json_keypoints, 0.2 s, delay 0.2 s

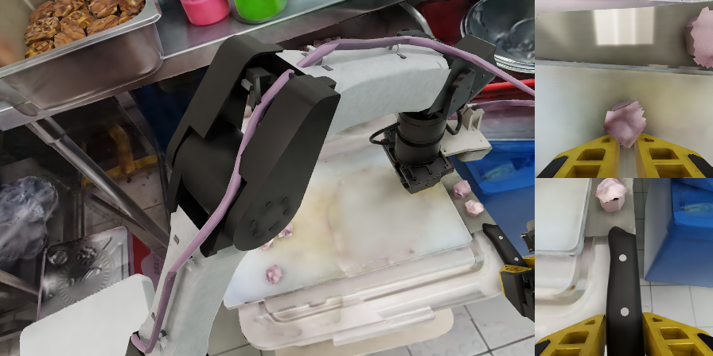R 312 -135 14, 54 47 -70, 65 -76 0, 23. L 402 30 28, 8 -6 -100, -77 -64 -3, 9. Camera 51 26 561, 43 35 -83, 41 -90 -17
{"right": {"points": [246.7, -190.9, 97.9, 297.9, -118.5, 14.2, 326.2, -151.3, 14.4]}, "left": {"points": [392.4, 36.8, 147.4, 390.6, 20.8, 27.5, 413.4, 39.5, 28.3]}}

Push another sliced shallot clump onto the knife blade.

{"right": {"points": [246.9, -190.9, 98.2, 305.8, -127.4, 14.5, 318.8, -142.5, 14.6]}, "left": {"points": [406.3, 12.5, 140.3, 409.0, -6.5, 20.9, 432.0, 12.8, 22.1]}}
